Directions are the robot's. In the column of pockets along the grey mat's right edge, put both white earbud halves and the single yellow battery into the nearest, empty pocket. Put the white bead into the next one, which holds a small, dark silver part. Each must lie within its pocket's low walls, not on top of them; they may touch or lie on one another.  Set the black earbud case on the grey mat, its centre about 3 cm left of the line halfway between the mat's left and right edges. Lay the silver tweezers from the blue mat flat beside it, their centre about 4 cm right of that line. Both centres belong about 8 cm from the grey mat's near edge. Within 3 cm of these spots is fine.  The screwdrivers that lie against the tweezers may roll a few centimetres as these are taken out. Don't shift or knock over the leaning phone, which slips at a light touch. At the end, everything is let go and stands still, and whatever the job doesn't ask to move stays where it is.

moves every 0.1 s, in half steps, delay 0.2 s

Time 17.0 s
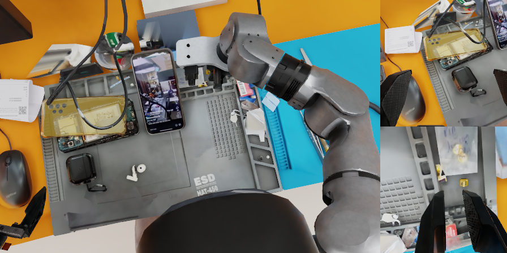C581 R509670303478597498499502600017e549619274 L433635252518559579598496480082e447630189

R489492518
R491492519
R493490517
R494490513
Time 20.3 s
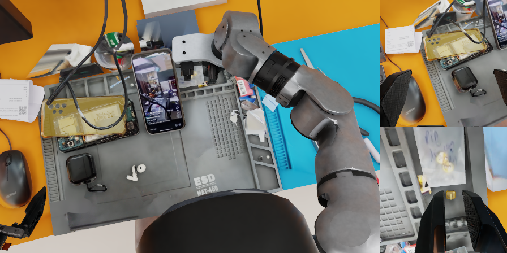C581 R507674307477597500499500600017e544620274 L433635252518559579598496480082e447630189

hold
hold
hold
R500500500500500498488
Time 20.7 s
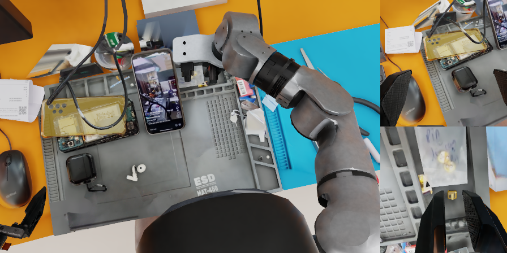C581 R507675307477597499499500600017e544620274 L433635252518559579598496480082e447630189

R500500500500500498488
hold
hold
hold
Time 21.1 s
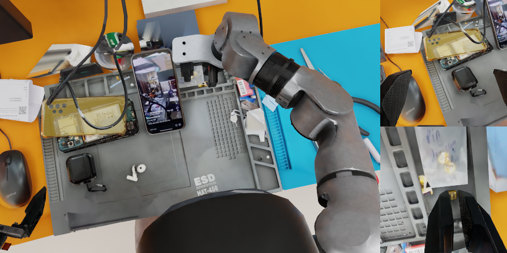C581 R507675307477597499499500600008e544620274 L433635252518559579598496480082e447630189

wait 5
R500488500
R500476500
R498472500
R502476490
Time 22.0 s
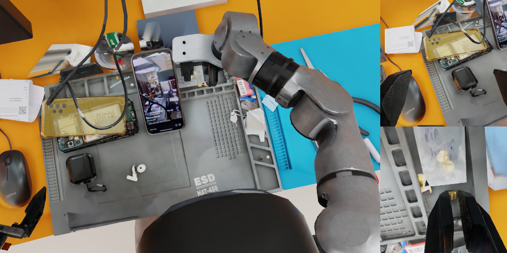C581 R507674307478598500499500600008e544620274 L433635252518559579598496480082e447630189

R506480479
R504484476
R505492472
R505498468
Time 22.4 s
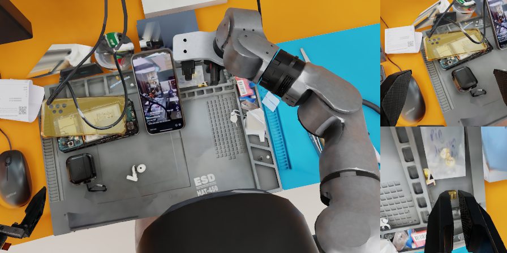C581 R508670306479598501499499600008e547619275 L433635252518559579598496480082e447630189

R508498465497498504500
R506498464
R506496466
R506496466
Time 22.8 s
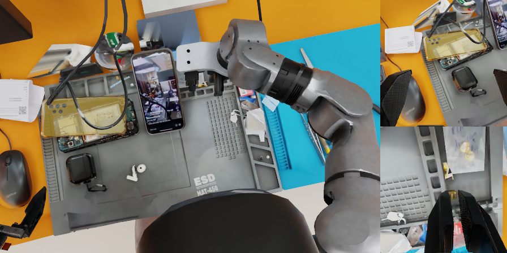C581 R510669301479598499498500600008e551620274 L433635252518559579598496480082e447630189

R508496467499500506500
R505498472
R505496472
R505496470
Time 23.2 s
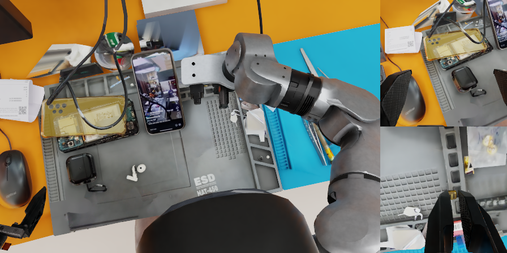C581 R512669295478597499498501600008e555621272 L433635252518559579598496480082e447630189

R510498467
R508498467
R509498469501500504500
R509498469
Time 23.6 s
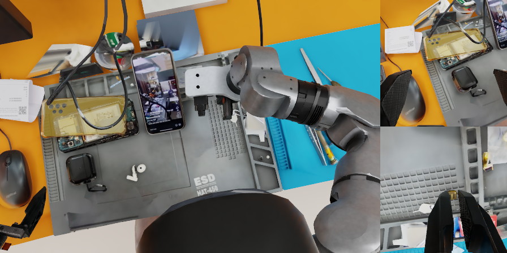C581 R513669290477597498497501600008e558622270 L433635252518559579598496480082e447630189

R509496469
R506496475
R508498475501498504500
R511498473
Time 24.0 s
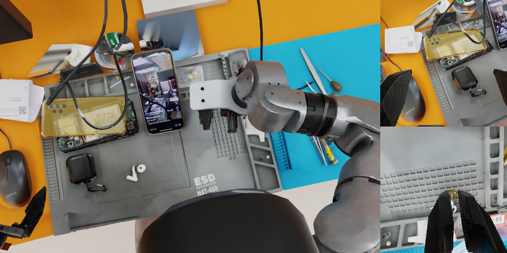C581 R514669284476597498497501600008e560624268 L433635252518559579598496480082e447630189

R511498469501498506500
R511498469501498506500
R511498469501498506500
R511496469501498506500
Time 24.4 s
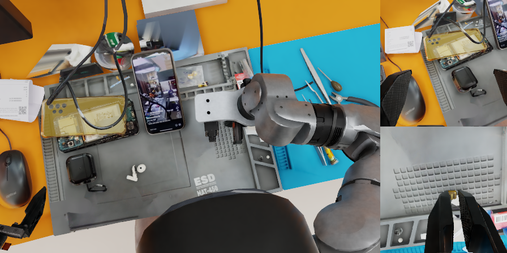C581 R516669279474597498495501600008e563625265 L433635252518559579598496480082e447630189

R511498471501498506500
R511498471499498506500
R511498471499496506500
R511498469501496506500
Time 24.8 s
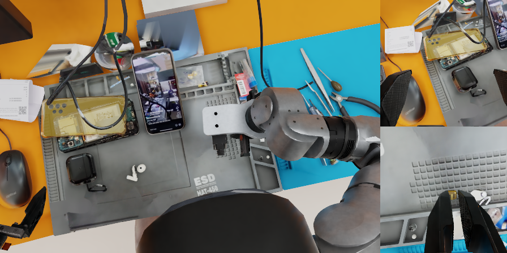C581 R518669274471596497494501600008e567626261 L433635252518559579598496480082e447630189

R510498467501496506500
R510498467501496506500
R511498467501496506500
R511498469501496506500
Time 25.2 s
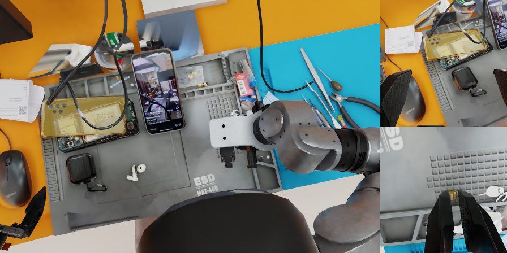C581 R520669268468595496492501600008e571627257 L433635252518559579598496480082e447630189

R514498474501496506500
R520498477501496506500
R524498478501496506500
R522496477501494506500
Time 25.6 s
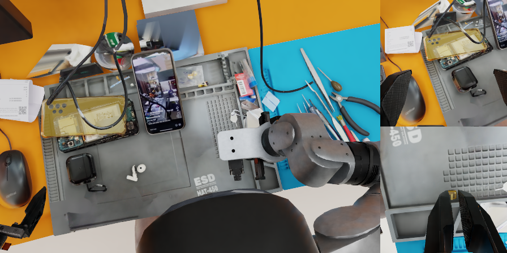C581 R523669264466594496491501600008e575627252 L433635252518559579598496480082e447630189

R522496479501494506500
R513496482499496506500
R513496482499496506500
R515496480499496506500
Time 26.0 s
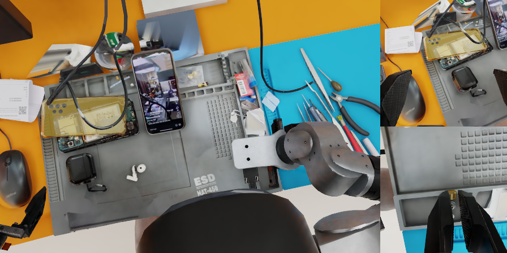C581 R528669261464593496490500599008e581624244 L433635252518559579598496480082e447630189

R520498475499494506500e521486449
R515496480499494506500e516486452
R515496484501494504500
R516498487
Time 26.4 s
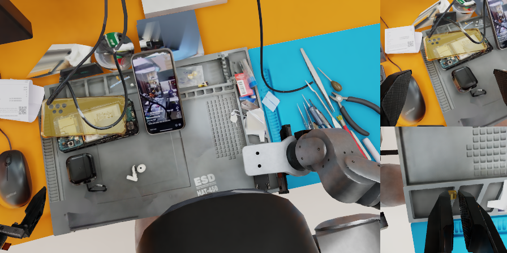C581 R531669258461592495489501599008e584622238 L433635252518559579598496480082e447630189

R517500485499496504500
R512500486
R508502487
R506504487
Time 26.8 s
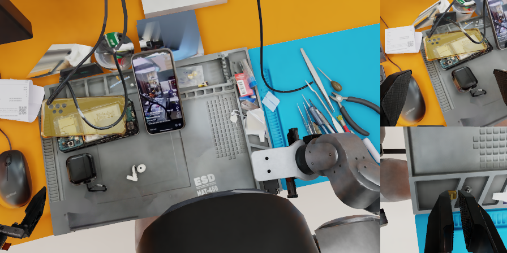C581 R534669257460592496487499599008e586619232 L433635252518559579598496480082e447630189

R509508483
R509508481496498501500
R509508483
R509508483
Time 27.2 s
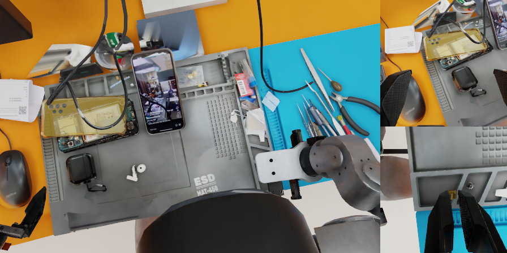C581 R535669256459591496487498599008e586618230 L433635252518559579598496480082e447630189

R509508483496498501500
R507506485
R502508486
R502510486
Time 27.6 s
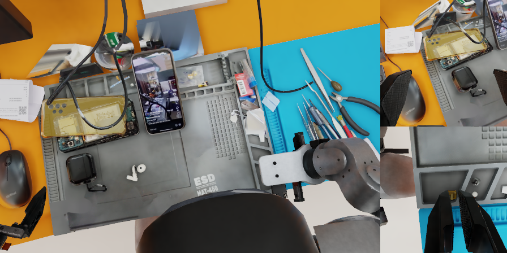C581 R537670255459591496486498599008e587617228 L433635252518559579598496480082e447630189

R501512484
R500512486
R500514486
R501512484
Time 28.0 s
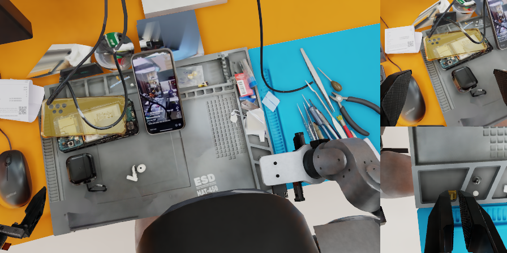C581 R537672255459591496486498599008e587617227 L433635252518559579598496480082e447630189

R501508484
R499504484
R498504486
R498502486
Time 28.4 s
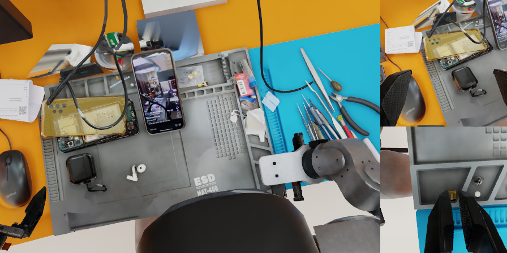C581 R537673255459591496486498599008e586618227 L433635252518559579598496480082e447630189

R501502484
R500502488
R499500492
R499500496
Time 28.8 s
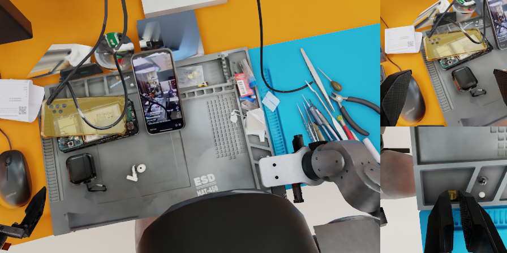C581 R537673254459591495486499599008e586618227 L433635252518559579598496480082e447630189

hold
hold
hold
R500500500500500500507
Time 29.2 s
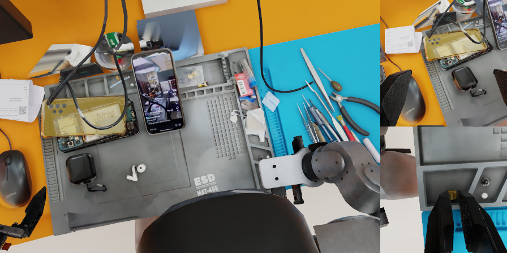C581 R537673254458591494486500599008e586617227 L433635252518559579598496480082e447630189

R500500500500500500507
R500500500500500500505
hold
hold
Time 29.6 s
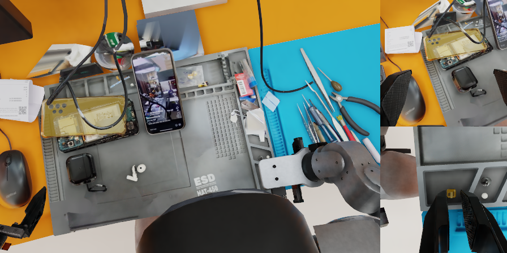C581 R537673254458591494486500599013e586617227 L433635252518559579598496480082e447630189

hold
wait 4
R500488500500500500516
R500476500500500500516
R500472502500500500508
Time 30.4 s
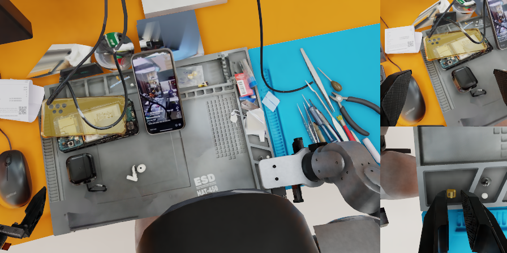C581 R537673254458591494485500599017e587617227 L433635252518559579598496480082e447630189

R489474502
R481478503500500502500
R482484501
R478494496496500501500
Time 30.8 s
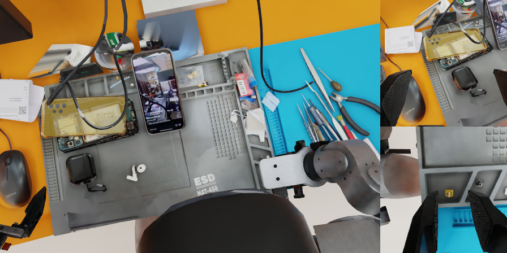C581 R536669254458591495485498599029e587616228 L433635252518559579598496480082e447630189

R472498497496498501500
R466500496
R465500492496496501500
R463498494500496502500
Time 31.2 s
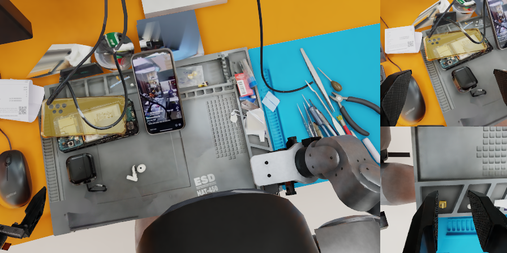C581 R532668255457590494484499599029e585620232 L433635252518559579598496480082e447630189

R466496496502496502500
R467494501
R475494504504496499500
R471496501e482514537
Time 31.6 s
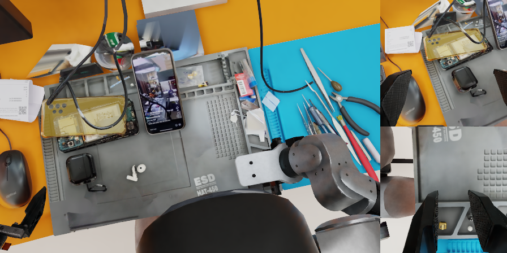C581 R525668254455589491482501598029e579630233 L433635252518559579598496480082e447630189

R468496499500496502500e485506544
R462496496497496504500
R461496493497494506500
R463496494497496506500
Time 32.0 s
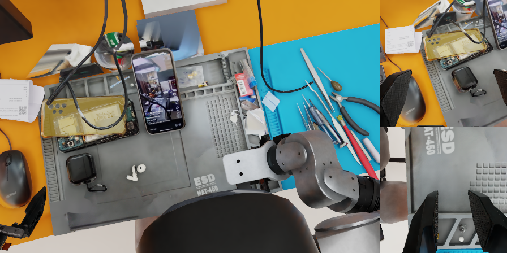C581 R520668256456590492480499598029e575634238 L433635252518559579598496480082e447630189

R466500498
R467502503500498502500
R471502501
R471502501e472504532
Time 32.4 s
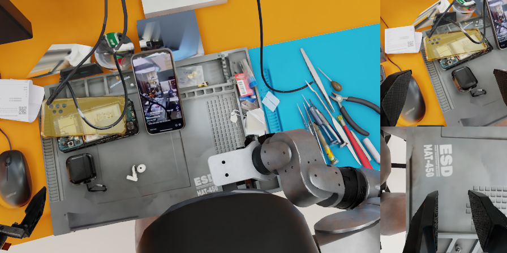C581 R514667255454588490477500597029e571636244 L433635252518559579598496480082e447630189

R469502503498498500500
R467502501
R468502499496498501500
R467502503498498502500
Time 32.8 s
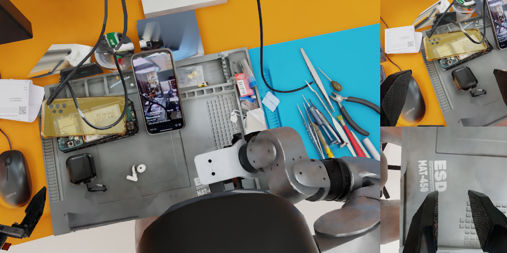C581 R508667256453588489476500597029e566637249 L433635252518559579598496480082e447630189

R465502504
R465500504500498502500
R469500503
R470500507502498500500
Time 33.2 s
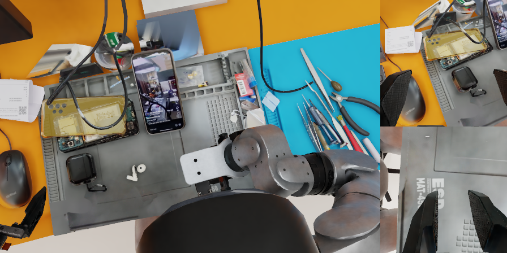C581 R503667255453587486474501596029e560638253 L433635252518559579598496480082e447630189

R466500507502496500500
R464500506
R464500506500498502500
R464500506
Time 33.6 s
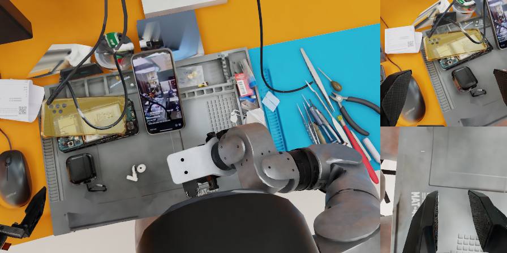C581 R498668256453587485472501596029e555639255 L433635252518559579598496480082e447630189

R464498506502498502500
R462496508501496504500
R467498505
R466496507
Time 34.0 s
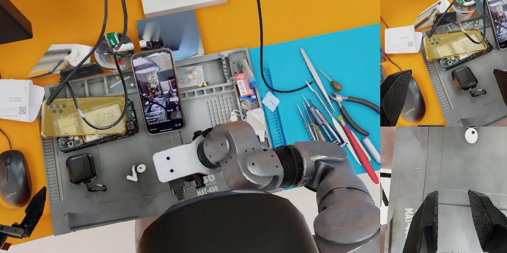C581 R492668256452586484471501596029e550640256 L433635252518559579598496480082e447630189

R466494509502498502500
R466496507502496502500
R466496507
R468494507501498504500
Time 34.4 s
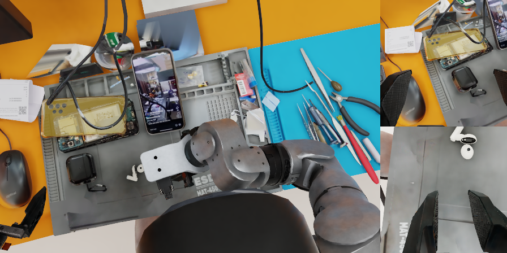C581 R487668256452586483469502595029e545640257 L433635252518559579598496480082e447630189

R471494505
R475494506501498504500
R475492506
R477492506
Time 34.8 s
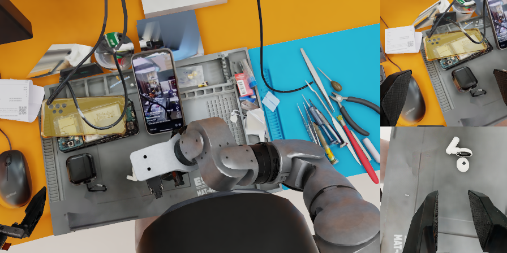C581 R483669257451585482468502595029e542640257 L433635252518559579598496480082e447630189

R477492506
R479494505504498503500
R481492505
R481492505501496504500
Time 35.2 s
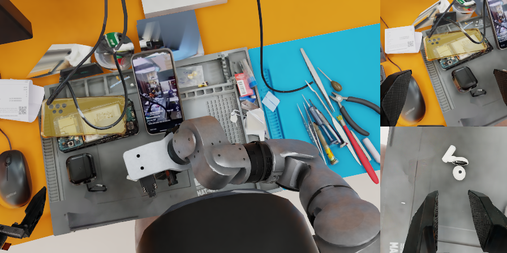C581 R480669257451585481468502595029e539640257 L433635252518559579598496480082e447630189

R481492503
R481494503
R481494503
R481494505
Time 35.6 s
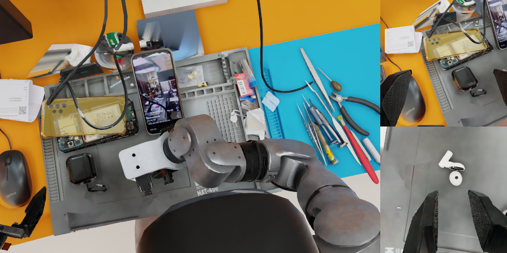C581 R478669257451585481466502594029e538640257 L433635252518559579598496480082e447630189

R481496505
R481496503
R481496503
R481496503501498504500
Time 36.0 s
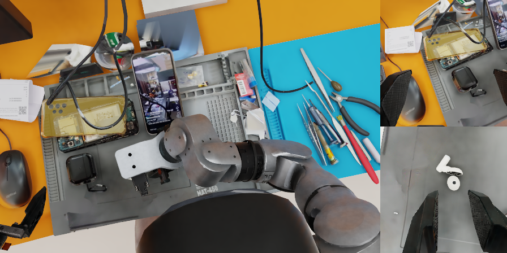C581 R477670258451585481466502594029e537640257 L433635252518559579598496480082e447630189

R485494504
R488492502
R490492500
R490492500
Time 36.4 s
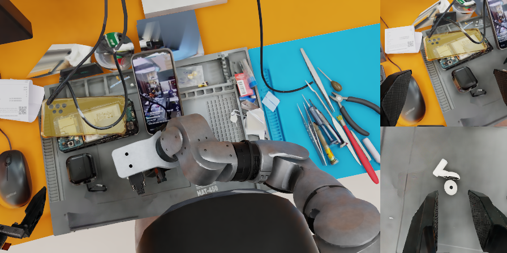C581 R475670258451585481466501594029e536640256 L433635252518559579598496480082e447630189

R490492500
R492492501
R494492501
R496494501
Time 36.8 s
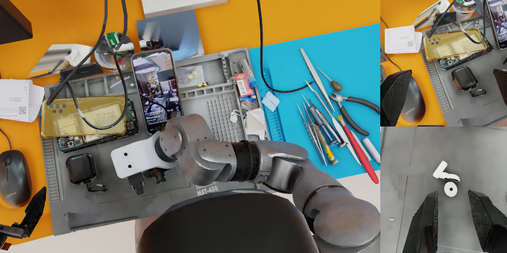C581 R475670258450585481466501594029e535640256 L433635252518559579598496480082e447630189

R498496500
hold
hold
R498504498
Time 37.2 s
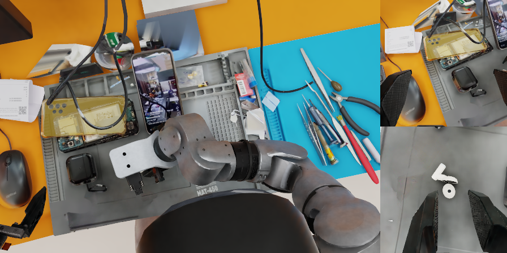C581 R474669258450584481466500594029e535639256 L433635252518559579598496480082e447630189

R498508498
R496510497
R498512498
R499514496
R499514496
R497512495
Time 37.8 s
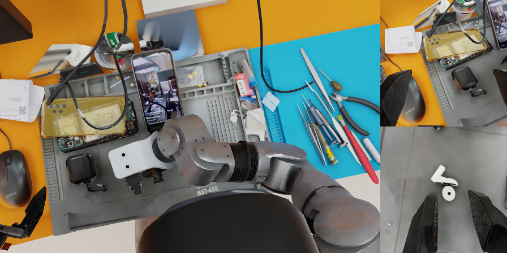C581 R474670258449584482466500594029e535640256 L433635252518559579598496480082e447630189

R499514496
R501514496
R501514496
R501514496
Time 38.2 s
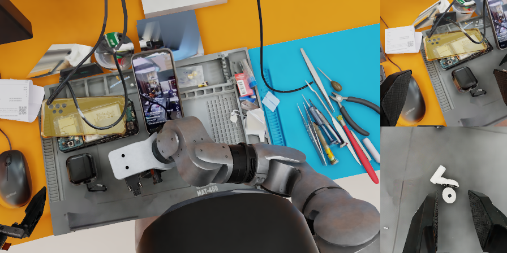C581 R473672258449584482466500594029e535640255 L433635252518559579598496480082e447630189

R501512496
R501508496
R501504496
R501504496
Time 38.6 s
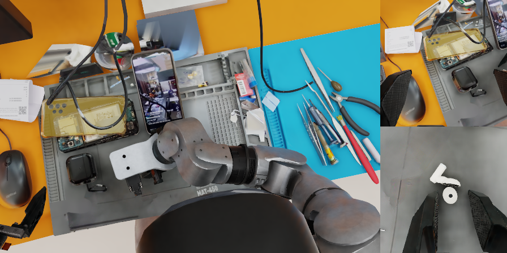C581 R473674258449584482466500594029e535641254 L433635252518559579598496480082e447630189

R501504496
R501504496
hold
hold
hold
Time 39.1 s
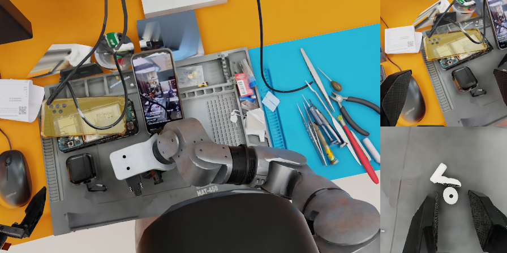C581 R473674257449584481466500594029e535641254 L433635252518559579598496480082e447630189

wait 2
R500502498
R500506498
R502504498
R502504498
R504504501
R504504501
R504504501
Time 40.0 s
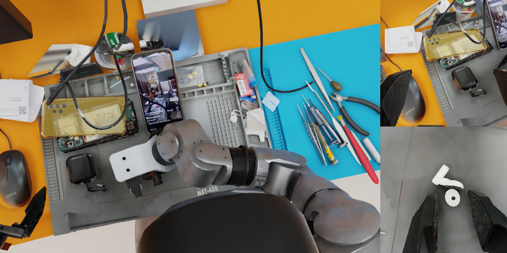C581 R473674257449584481465500594029e535641253 L433635252518559579598496480082e447630189

R504504501
R504504501
R504504501
R504504501
R502504500
R504504501
R504504501
R502504500
R504504501500500498480
R504504501500500498480
R502502502502502498490
R503504507
R503504507
